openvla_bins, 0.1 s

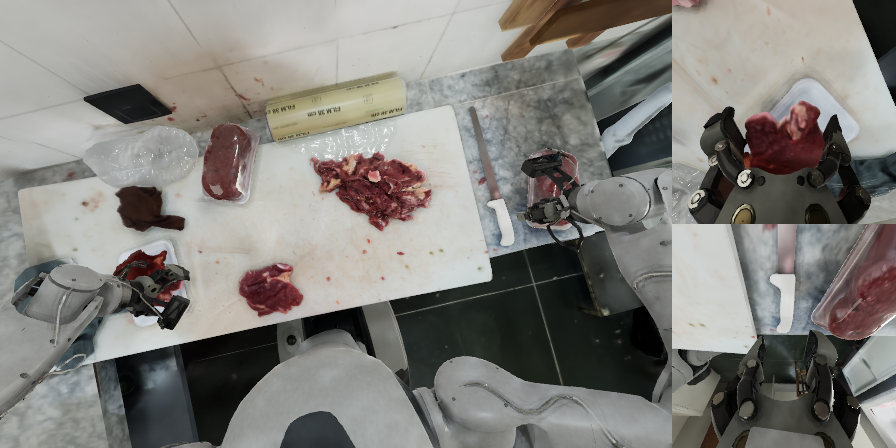R 481 -25 679, 0 7 100, 97 -25 2, 55. L -425 179 721, 22 20 95, -50 86 -6, 111. Camera 782, 0 -7 -100

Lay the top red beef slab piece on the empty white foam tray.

128 128 128 128 128 128 118 127 127 130 128 128 128 151
